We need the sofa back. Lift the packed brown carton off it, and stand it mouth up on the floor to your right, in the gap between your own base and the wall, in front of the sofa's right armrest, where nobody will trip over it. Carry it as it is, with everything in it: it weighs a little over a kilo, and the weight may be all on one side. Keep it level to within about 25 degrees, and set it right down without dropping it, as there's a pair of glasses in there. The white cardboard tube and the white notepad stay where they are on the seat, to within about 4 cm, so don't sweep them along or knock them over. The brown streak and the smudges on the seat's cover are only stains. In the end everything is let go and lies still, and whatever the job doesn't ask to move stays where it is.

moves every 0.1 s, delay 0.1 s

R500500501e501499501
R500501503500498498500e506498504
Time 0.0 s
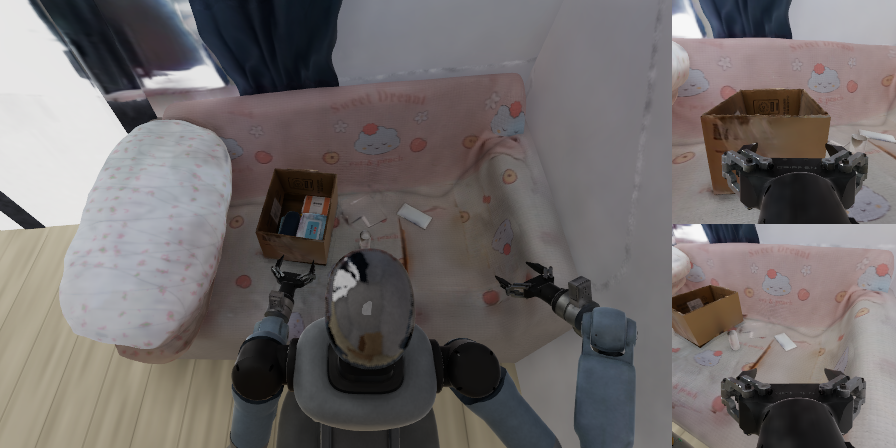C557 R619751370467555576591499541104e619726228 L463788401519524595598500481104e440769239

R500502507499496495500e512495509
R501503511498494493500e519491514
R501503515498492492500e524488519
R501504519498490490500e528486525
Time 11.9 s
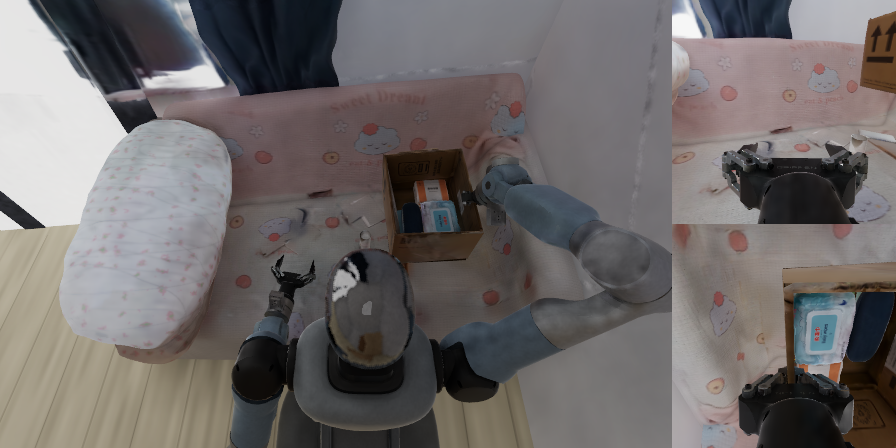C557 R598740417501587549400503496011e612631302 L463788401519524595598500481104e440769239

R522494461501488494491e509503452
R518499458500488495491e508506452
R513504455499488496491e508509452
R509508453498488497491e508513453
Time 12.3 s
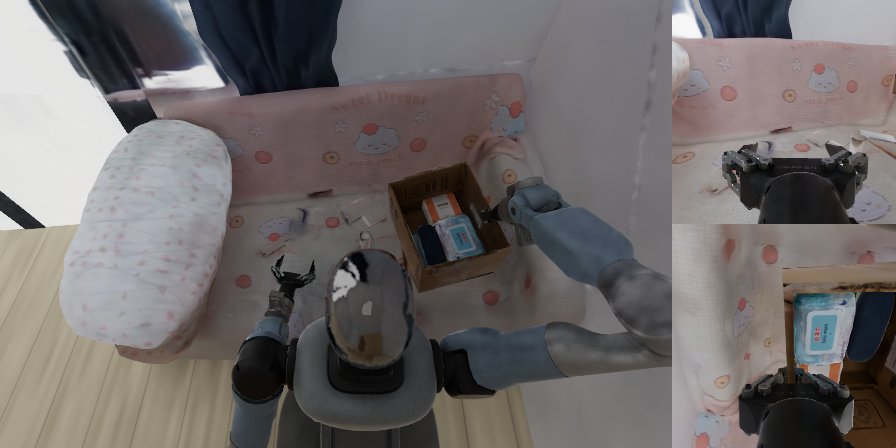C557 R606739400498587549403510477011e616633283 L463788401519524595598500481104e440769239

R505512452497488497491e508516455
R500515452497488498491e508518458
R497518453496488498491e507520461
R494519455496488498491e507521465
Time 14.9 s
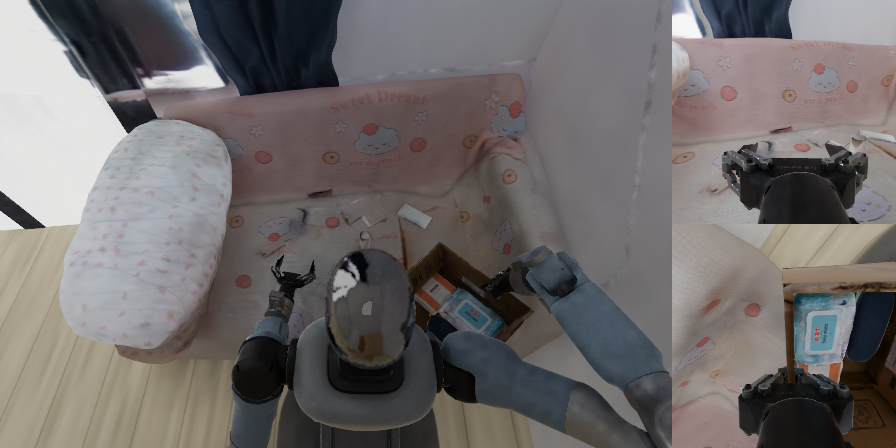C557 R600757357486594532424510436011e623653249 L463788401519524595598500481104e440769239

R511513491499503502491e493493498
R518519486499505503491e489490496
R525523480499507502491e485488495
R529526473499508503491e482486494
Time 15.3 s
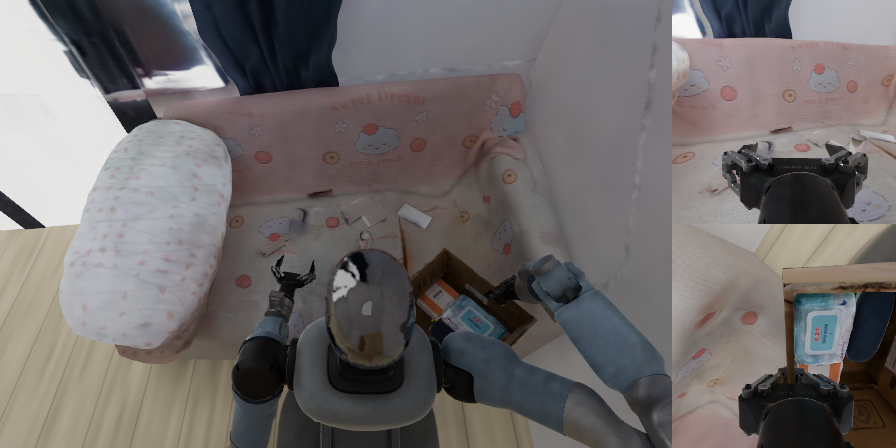C557 R606764351485594531420507440011e619650248 L463788401519524595598500481104e440769239

R529528465499509503491e479484494
R530528458500511504491e477483495
R528526452500513504491e475482495
R525523447500514503491e474482496
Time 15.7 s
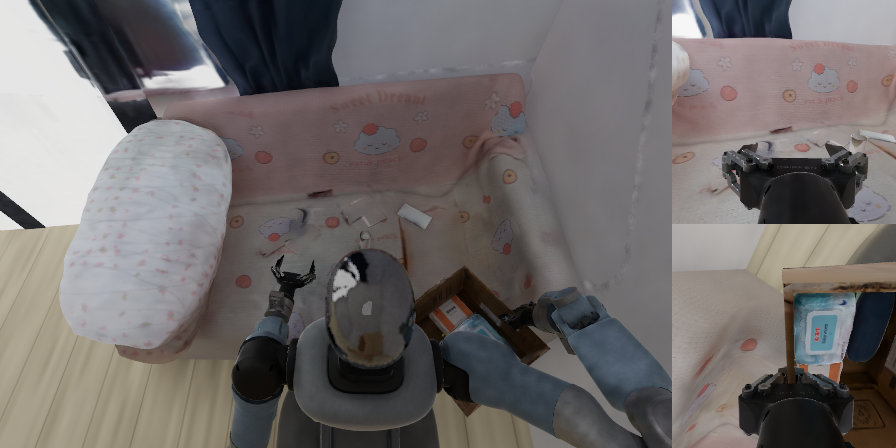C557 R617775336484593534413503452011e610644246 L463788401519524595598500481104e440769239

R521519443501514502491e473483497
R515515442502514503491e472484498
R510511443503514502491e474485499
R507507446503513501491e475487500
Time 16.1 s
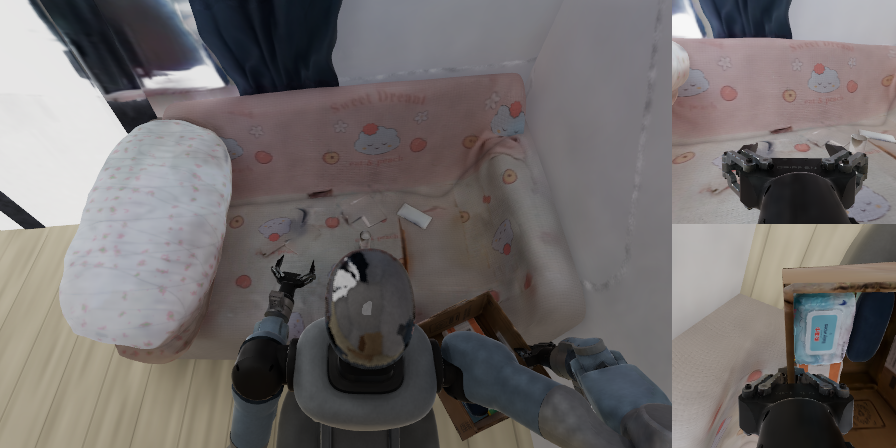C557 R624781314488591540405502468011e600637244 L463788401519524595598500481104e440769239

R503503451503513501491e477488500
R500501458503511501491e480490501
R498499467503509500491e484492501
R498498475502507500491e487494501
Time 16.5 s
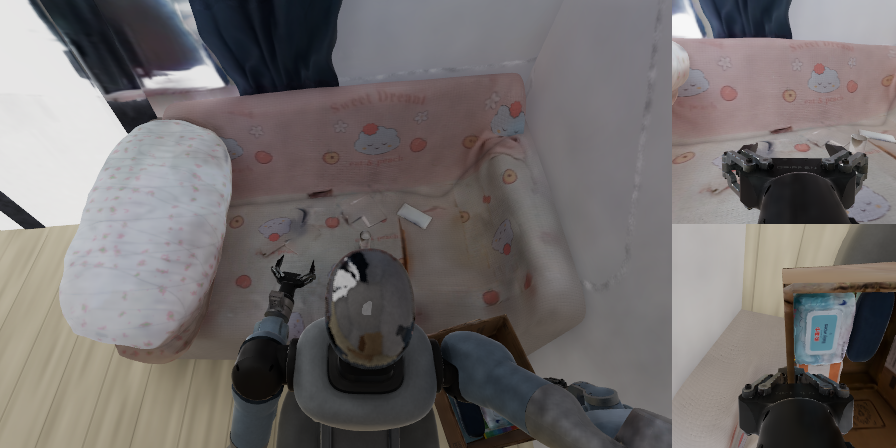C557 R624781297494589545401502483011e592633244 L463788401519524595598500481104e440769239

R498498485501504500491e492496501
R499499494e497498501
hold
hold
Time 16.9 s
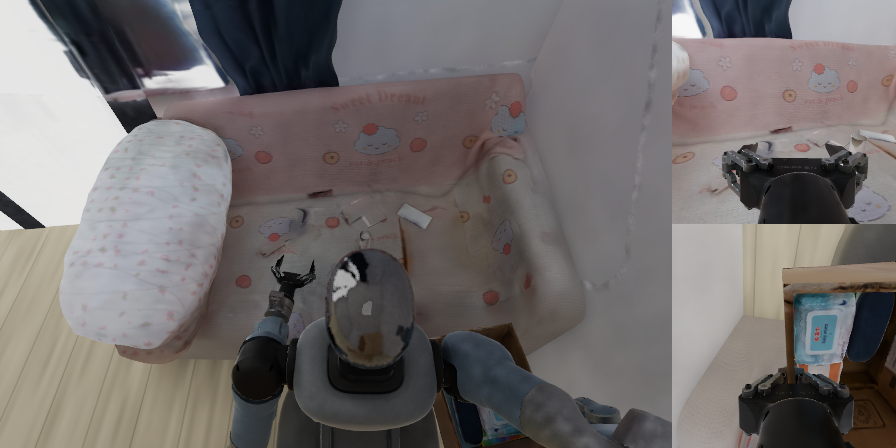C557 R624781293496589546401502487011e589632244 L463788401519524595598500481104e440769239

hold
hold
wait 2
R503501499e500502498
R509503496501501499491e501506492
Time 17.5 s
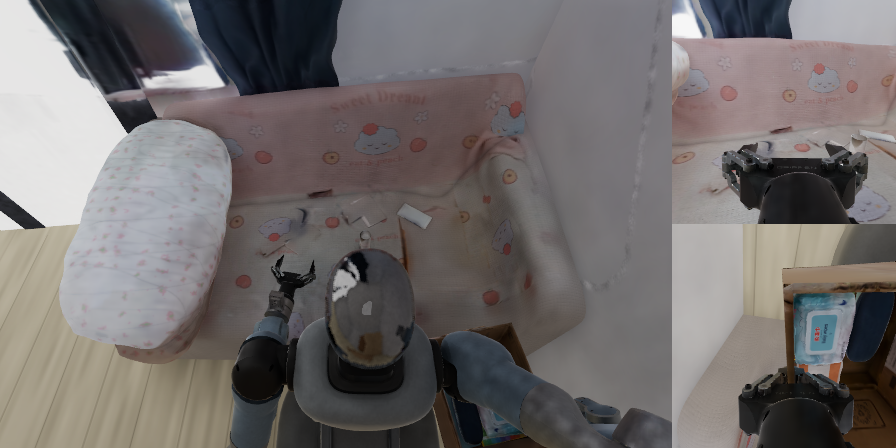C557 R624781293496589546401502487011e590633243 L463788401519524595598500481104e440769239

R518507491501503498491e503513483
R526512486502504497491e504521475
R533517482503504497491e506529469
R538523477503505497491e508536465
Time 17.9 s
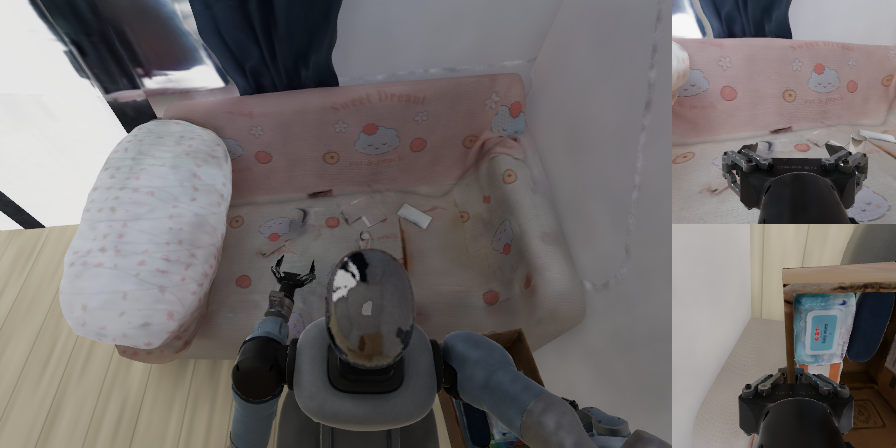C557 R633785288501587549401506491011e591641235 L463788401519524595598500481104e440769239

R540529473502506497491e508544462
R540537470502507497491e508551462
R538546470502507498491e509559463
R535555471502507499491e511567467
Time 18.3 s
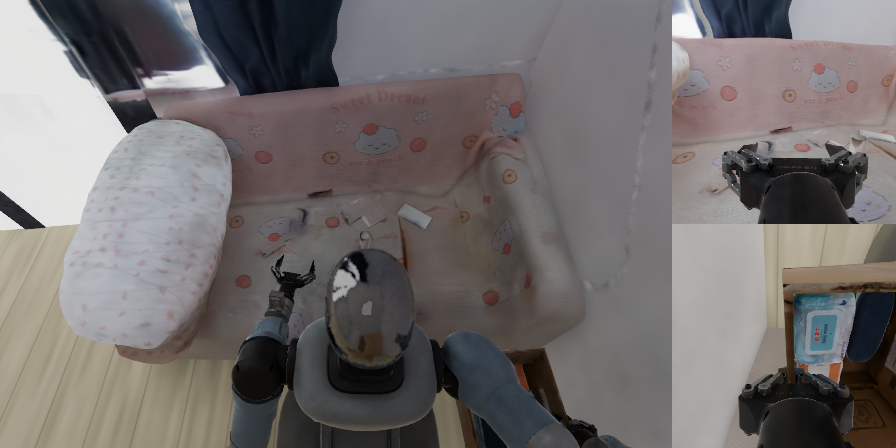C557 R648799277508586551400510500011e594660222 L463788401519524595598500481104e440769239

R530563473501507500491e511572472
R524571478500507501491e511576478
R518577484500506503491e512579486
R513580491500505504491e513580494
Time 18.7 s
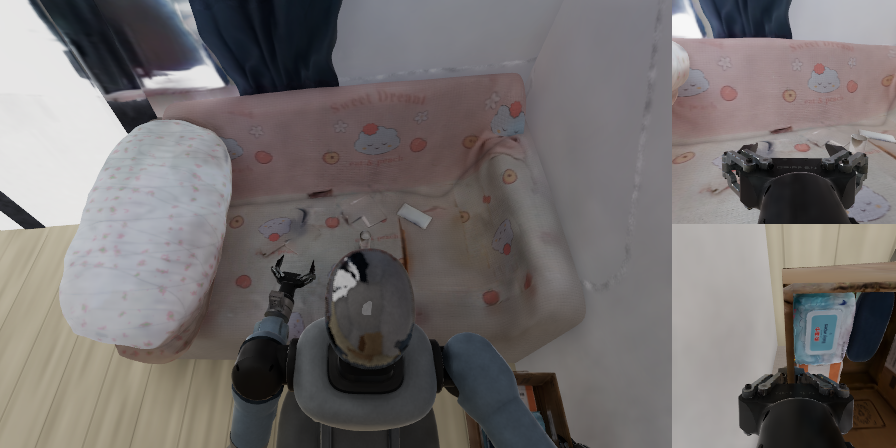C557 R657827266511586550401508508011e598688213 L463788401519524595598500481104e440769239

R508581498499503504491e512578502
R504579505498502504491e511575509
R501576513498502504491e511571516
R499570520498501504491e511565521
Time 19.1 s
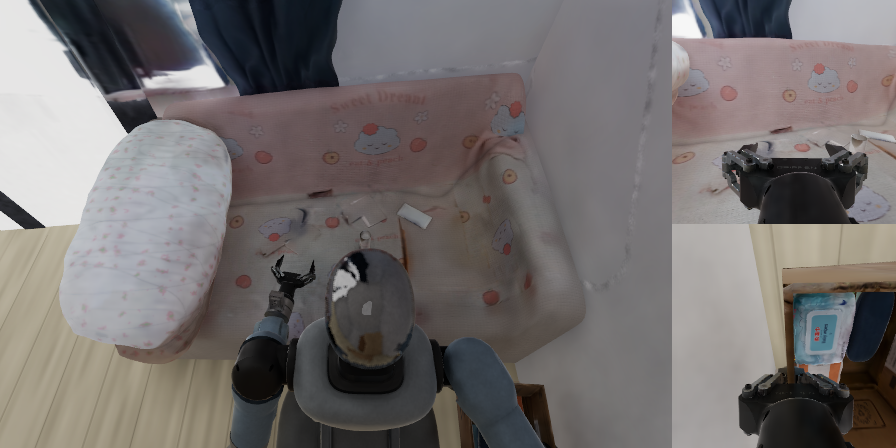C557 R658859266508588547401502512011e602717215 L463788401519524595598500481104e440769239

R498564524498500504491e511559525
R498556525498499503491e510552527
R499547525498498503491e509544527
R500538524498498502491e508535525
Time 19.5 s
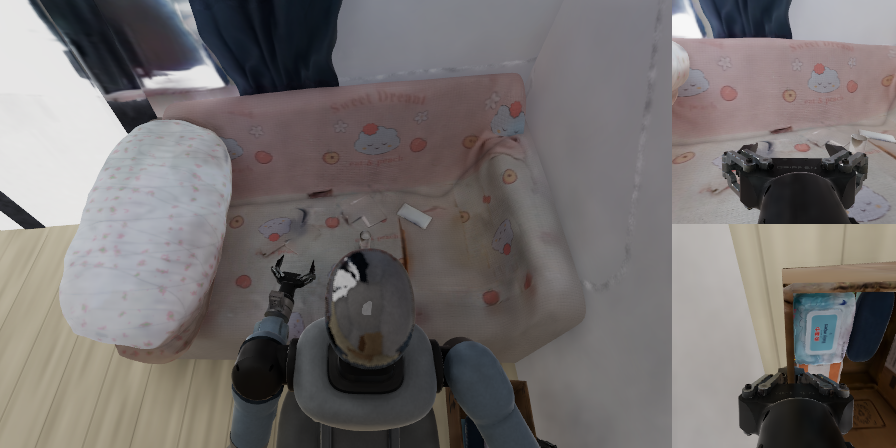C557 R656882274503590544401498511011e605738223 L463788401519524595598500481104e440769239

R501529521498499501491e507527522
R502520517e506519517
R502511512499499501491e504511511
R503504506e503505506
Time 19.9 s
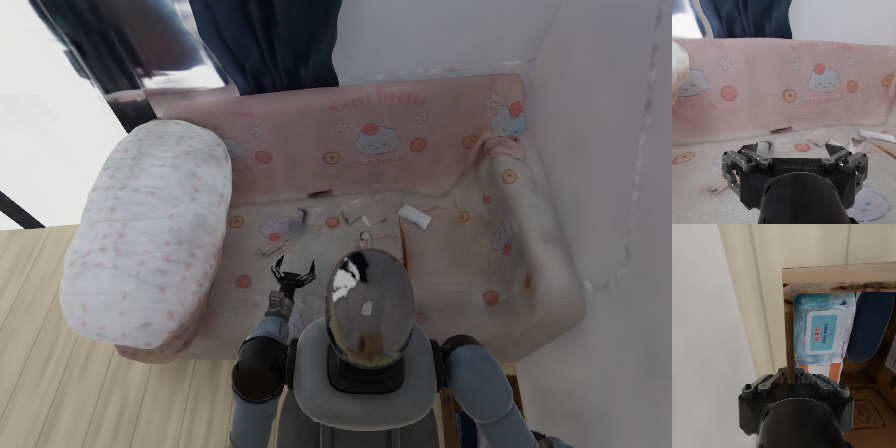C557 R655892280501591542401496510011e607747230 L463788401519524595598500481104e440769239

R503500504
R504498504
R503498505
R503498505
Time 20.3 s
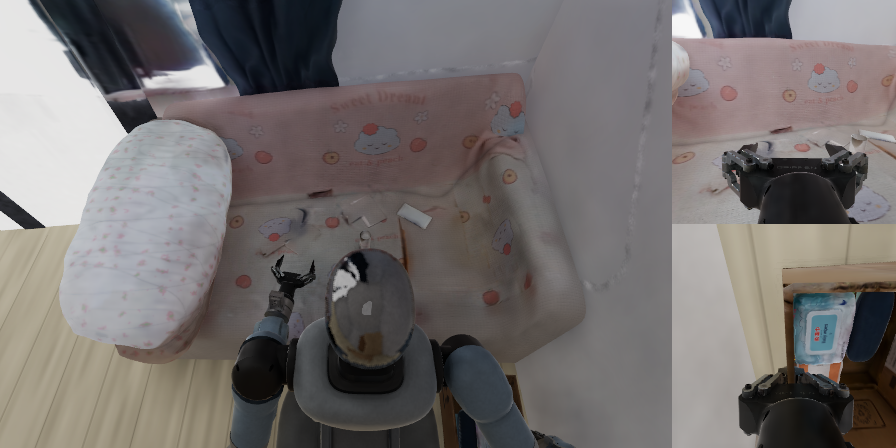C557 R655892280500591541401496510011e607748231 L463788401519524595598500481104e440769239

R502498504
R501499503
R500499502
hold
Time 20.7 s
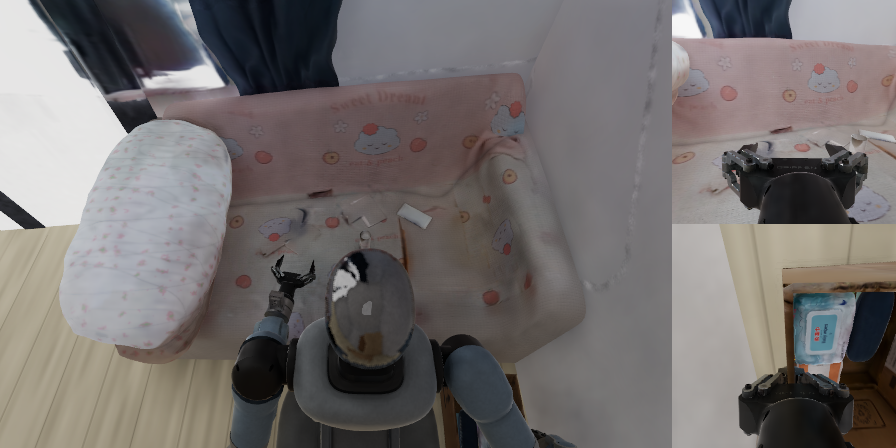C557 R656892281500591541401496509011e607748231 L463788401519524595598500481104e440769239

hold
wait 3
R500502500
R500504500
R500506500
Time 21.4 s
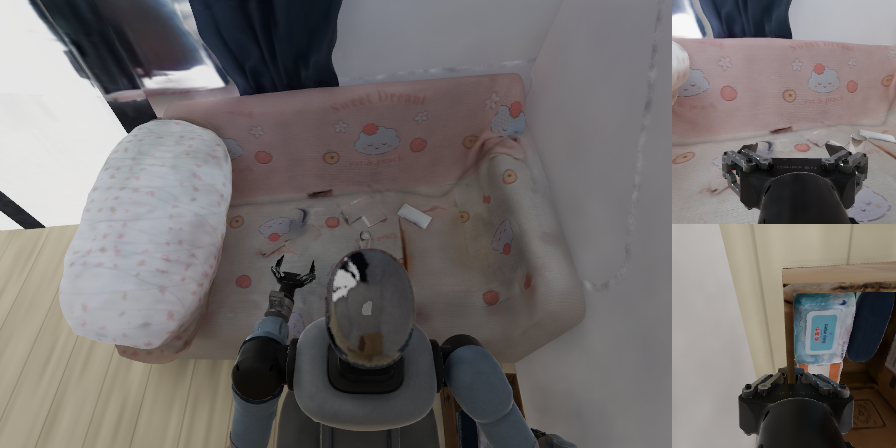C557 R656892281500591542401496509011e608748232 L463788401519524595598500481104e440769239

R500506498e512496507
R500504497e514493506
R500504496
R499506492
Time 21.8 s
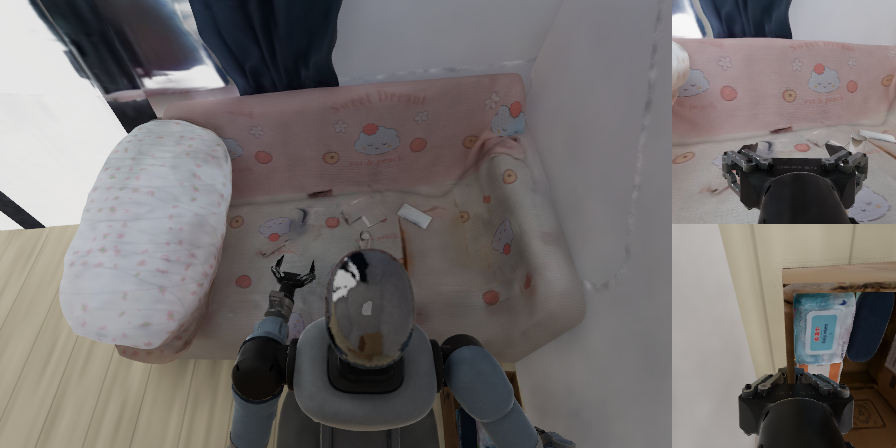C557 R656893283500591542400496509011e611748234 L463788401519524595598500481104e440769239

R500507493
R500507497
R499505498e506499504
R499505496e507498504
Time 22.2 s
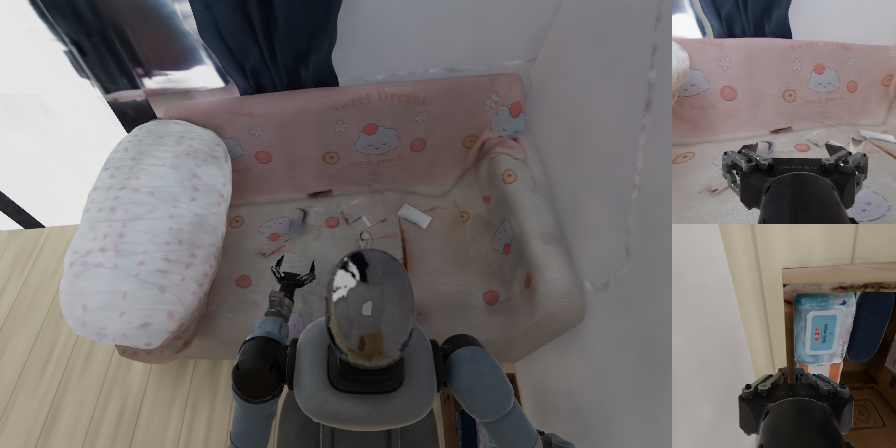C557 R656895282500591542401496510011e612749235 L463788401519524595598500481104e440769239

R500505496
R501506494
R501506497
R500505497
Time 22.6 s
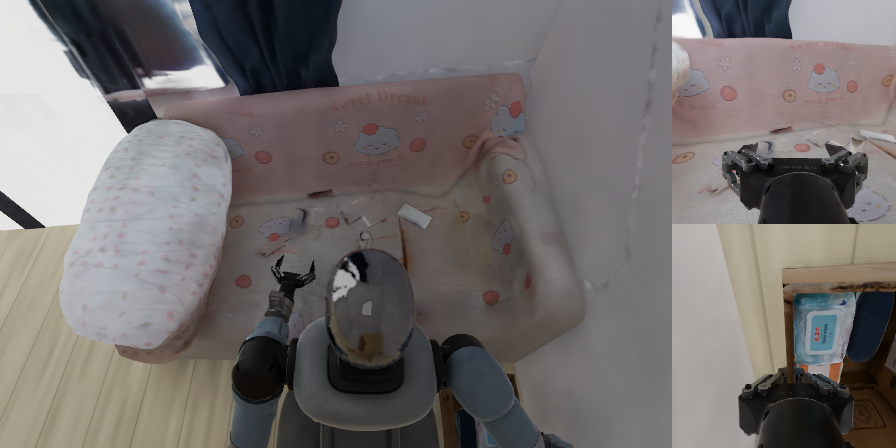C557 R656896282500591542400496509011e613749236 L463788401519524595598500481104e440769239

R499506497
R499507497
R500500500
R500500500500500500491
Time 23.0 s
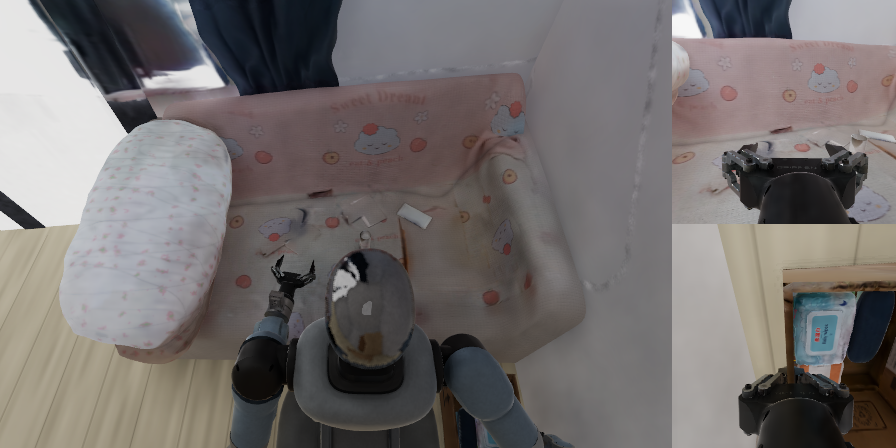C557 R657897282500591542400496509011e613750237 L463788401519524595598500481104e440769239

hold
hold
R500501498500500500523
R500501498500500500523
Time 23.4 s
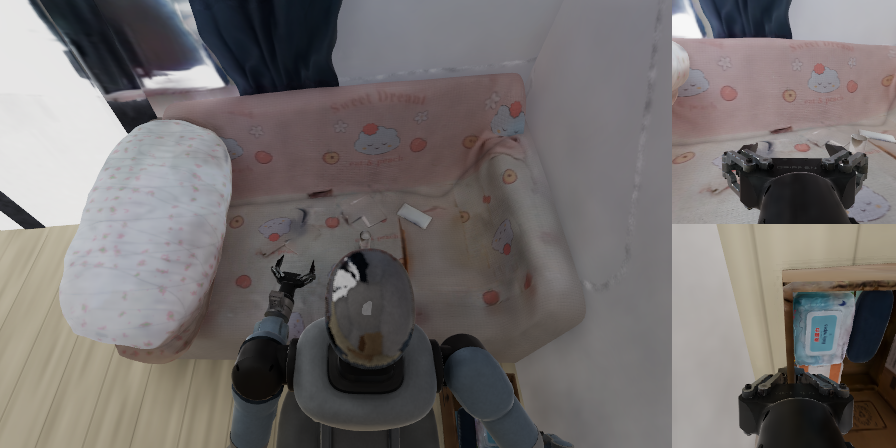C557 R656897282499590543400495508013e613750237 L463788401519524595598500481104e440769239

R502501497499500499518
R501502495499500500506
R499502497
R500501498
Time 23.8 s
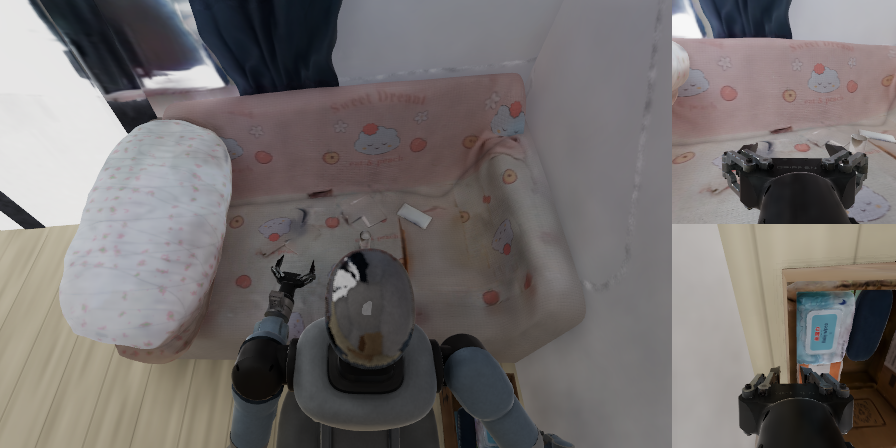C557 R657897282500590543400496508032e613749237 L463788401519524595598500481104e440769239

hold
R498482500500500500510
R497464500500500500510
R495449502500500500515
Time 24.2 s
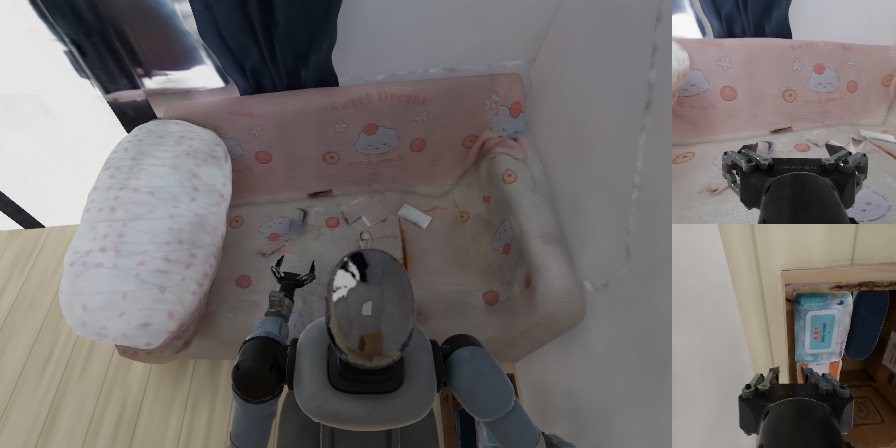C557 R657890281500591542401496509040e613743233 L463788401519524595598500481104e440769239

R492444505501499500510
R483443507501498500540
R476445507501499500540
R471455509501499501540
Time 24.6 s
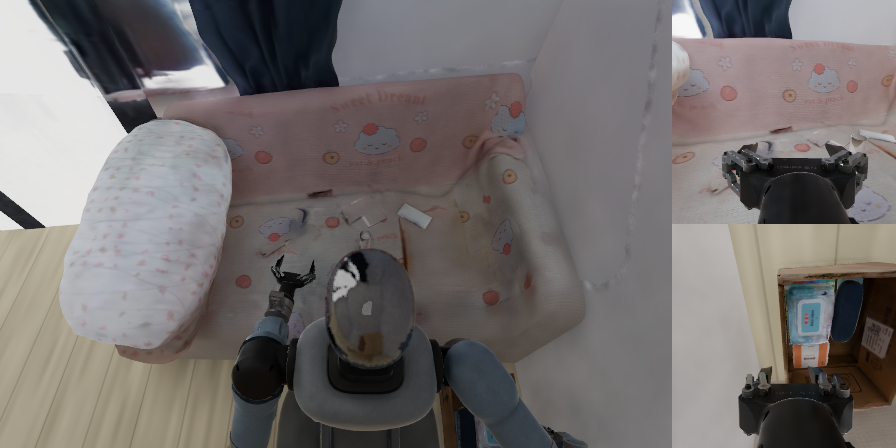C557 R653869282501591542400497509077e614724223 L463788401519524595598500481104e440769239

R472464507501499501527
R483480506501500501515
R493493503500500501506
R499499502
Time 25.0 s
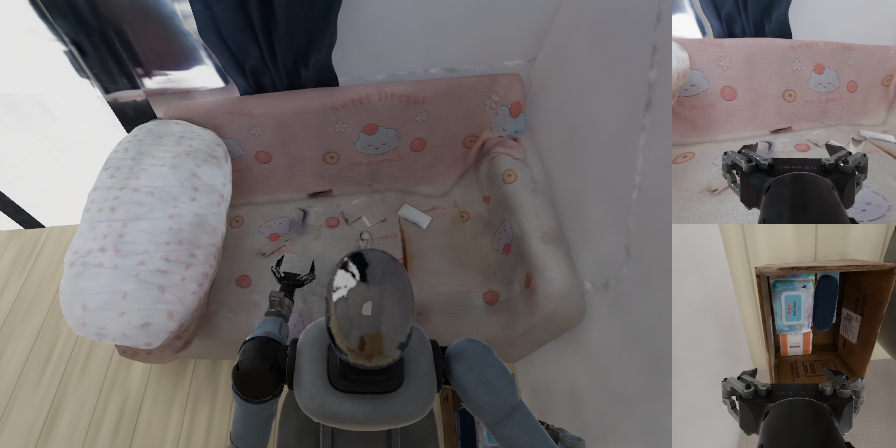C557 R646860284500591542400496509104e611714219 L463788401519524595598500481104e440769239

hold
hold
hold
hold
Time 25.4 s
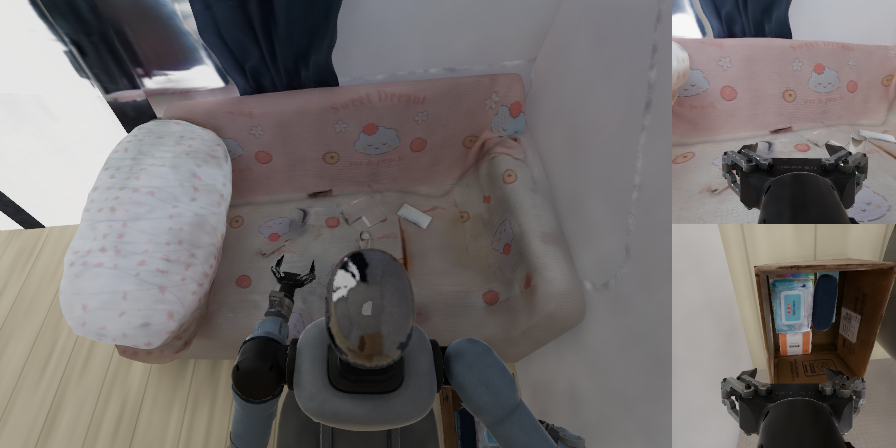C557 R646860284500591542400496509104e611714219 L463788401519524595598500481104e440769239

hold
hold
hold
hold
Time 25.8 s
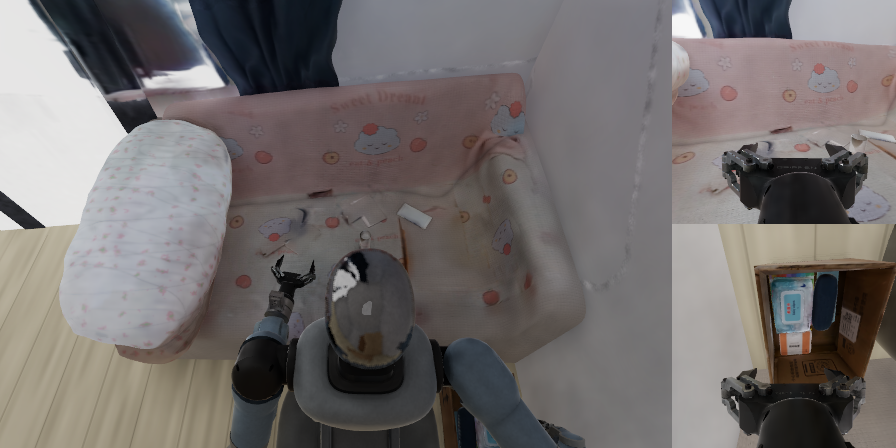C557 R646860284500591542400496509104e611714219 L463788401519524595598500481104e440769239

hold
hold
hold
hold
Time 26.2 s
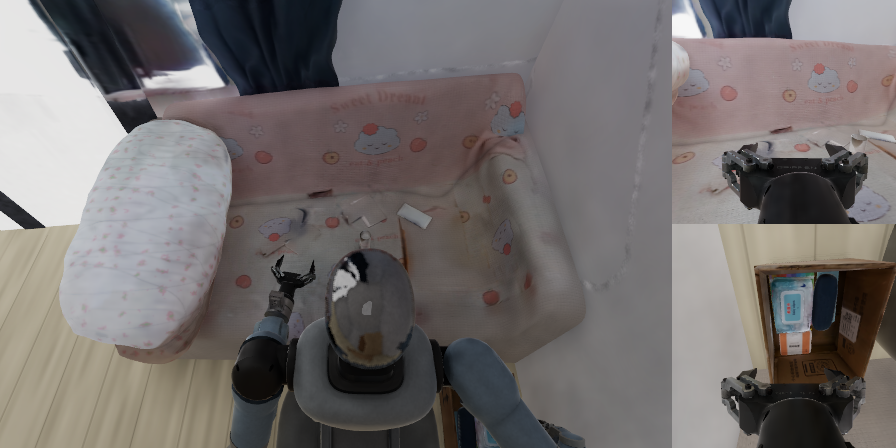C557 R646860284500591542400496509104e611714219 L463788401519524595598500481104e440769239

done
